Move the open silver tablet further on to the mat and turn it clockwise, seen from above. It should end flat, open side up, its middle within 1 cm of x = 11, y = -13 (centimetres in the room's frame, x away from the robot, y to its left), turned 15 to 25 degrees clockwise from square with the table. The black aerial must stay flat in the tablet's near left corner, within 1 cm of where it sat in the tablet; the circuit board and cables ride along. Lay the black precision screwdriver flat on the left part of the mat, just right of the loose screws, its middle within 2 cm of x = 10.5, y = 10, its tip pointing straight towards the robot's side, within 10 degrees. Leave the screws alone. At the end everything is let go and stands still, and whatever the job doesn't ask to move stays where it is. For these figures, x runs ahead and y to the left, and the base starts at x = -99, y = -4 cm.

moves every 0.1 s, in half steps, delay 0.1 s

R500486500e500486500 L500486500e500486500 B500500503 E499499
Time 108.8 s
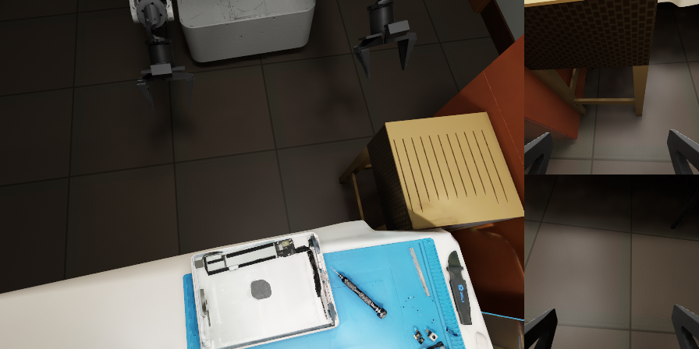C573 R439677350508565424403488479089e417642498 L579670370521559422402514484089e546642519 E500536

R504474503e500472502 L502478500e500472500
R504460503e500462502 L502464500e500462500
R502456502e500458502 L502460500e500458498
R502452502e500456502 L500458500e500456500
R502452502e500454502 L502456500e500454500
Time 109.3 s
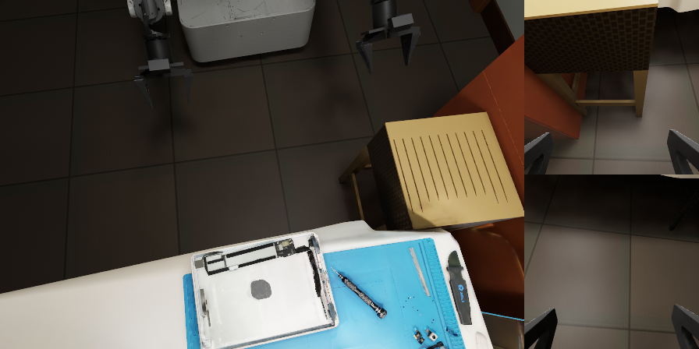C573 R439671350508565424403488479089e417636498 L579664370521559422402514484089e546636519 E500536

R502454502e502454502 L502458500e500454498
R502454502e500454502 L502458500e500454498
R502454502e500454502 L502458500e500454498
R502454502e500454502 L502458500e500454498
R502456502e500454502 L502458500e500454498
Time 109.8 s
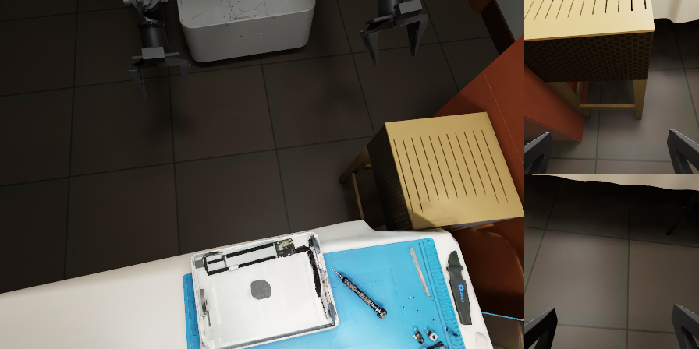C573 R439662350508565424403488479089e417628498 L579655370521559422402514484089e546628519 E500536

R502456502e500454502 L502458500e500454500
R502454502e500456502 L500458500e500454500
R502454502e500456502 L500456500e500456500
R502454502e500456502 L500454500e500454500
R502456502e502454502 L500456500e500454500
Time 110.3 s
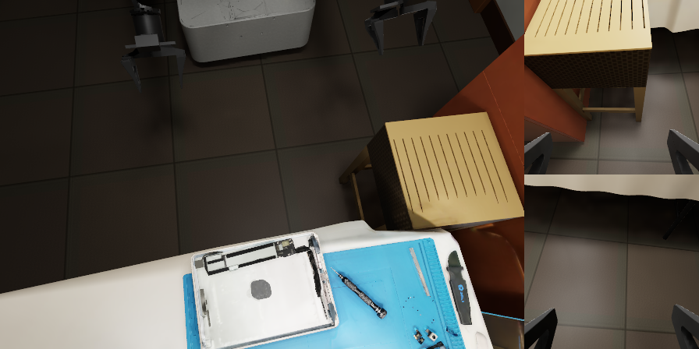C573 R439654350508565424403488479089e417619498 L579646370521559422402514484089e546619519 E500536

R502456502e500454502 L500456500e500454498
R504456503e500454502 L502456500e500454498
R502454502e500454502 L500456500e500454498
R500454502e500454502 L500456500e500454500
R500456502e500454502 L500454500e500454498
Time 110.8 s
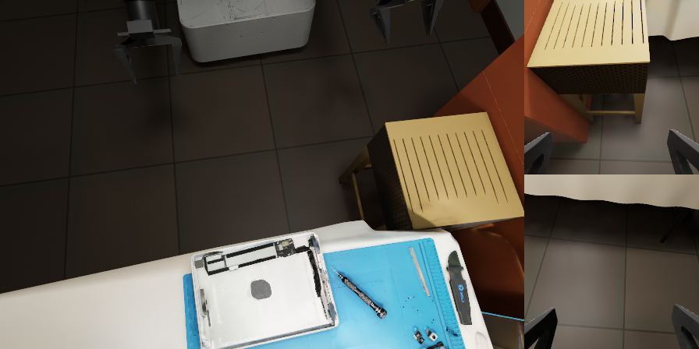C573 R439645350508565424403488479089e417610498 L579637370521559422402514484089e546610519 E500536

R502456502e500454502 L500454500e500454498
R502456502e500454502 L500456500e500454498
R502456502e502456502 L502456500e500454498
R500456502e500456502 L502456500e500454498
R502462502e500460502 L500460500e500460500
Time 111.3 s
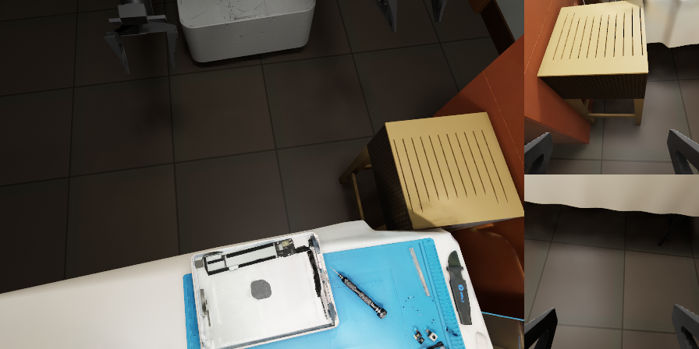C573 R439636350508565424403488479089e417602498 L579628370521559422402514484089e546602519 E500536

R502474502e500474502 L500474500e500474500
R502486502e500486502 L500488500e500486500
R502496502e500494502 L500496500e500494500
Re500498502 Le500498500
Re500498502 Le500498498
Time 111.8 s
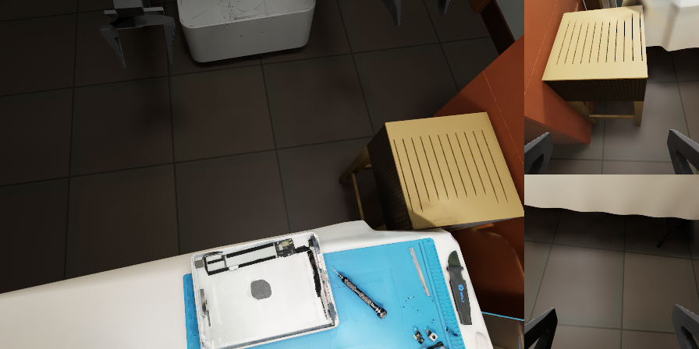C573 R439633350508565424403488479089e417599498 L579625370521559422402514484089e545598518 E500536

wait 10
R500496500
hold
hold
B504497500
B509495500
B513493500
B516491500
B517490500
B517490500
B517490500
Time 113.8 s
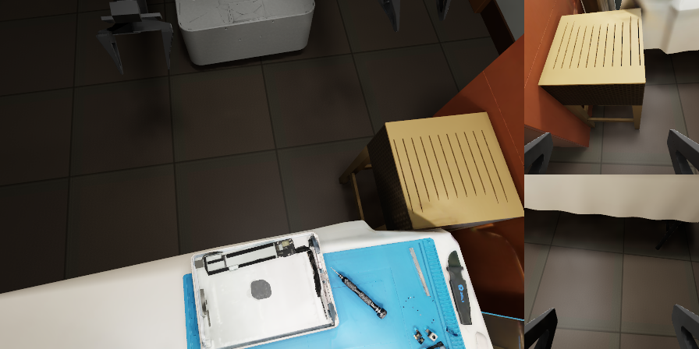C573 R438633345508565424403488479089e416599494 L577625365521559422402514484089e544598514 E500536

B517490500
B517490500
B517490501
B517490500
B517490500
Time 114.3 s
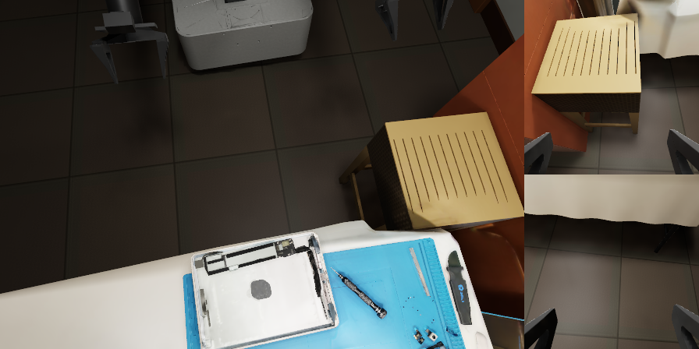C573 R436633339508565424403488479089e414599488 L576625360521559422402514484089e542598508 E500536

B517490500
B517490500
B517490500
B518489500
B518489500
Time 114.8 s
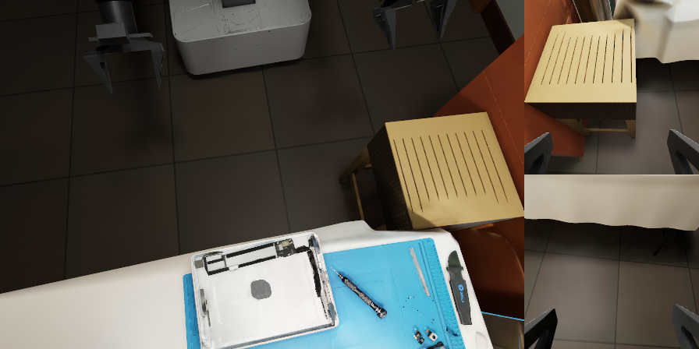C573 R434633334508565424403488479089e412599482 L574625354521559422402514484089e540598503 E500536

B518489500
B517490500
B517490500
B517490500
B517490500
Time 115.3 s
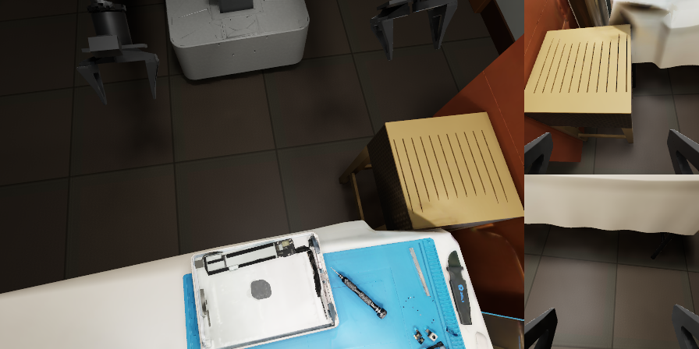C573 R432633328508565424403488479089e410599476 L572625348521559422402514484089e538598497 E500536

B517490500
B517490500
B517490500
B517490500
B517490500
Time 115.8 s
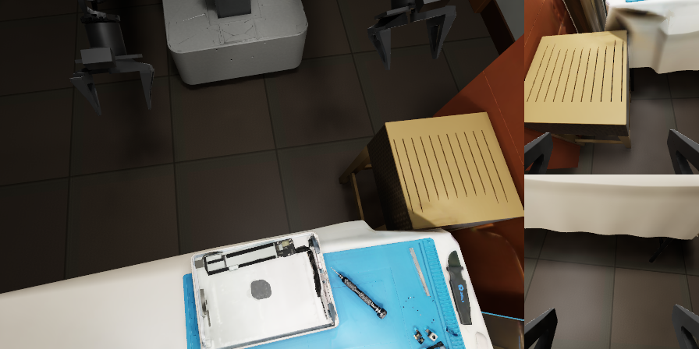C573 R430633322508565424403488479089e408599471 L570625342521559422402514484089e537598491 E500536

B517490500
B517490500
B517490500
B518489500
B518489500
